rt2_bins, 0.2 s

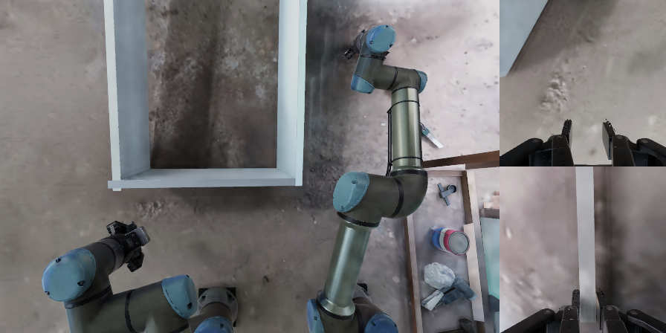R 1006 -303 29, 44 -19 -88, -56 71 -43, 20. L 291 470 220, -1 0 -100, -86 -50 0, 37. Camera 444 188 993, 8 -6 -100, 0 -100 6

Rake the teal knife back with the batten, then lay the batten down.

0 123 139 127 134 127 104 255 128 128 128 128 128 128 149
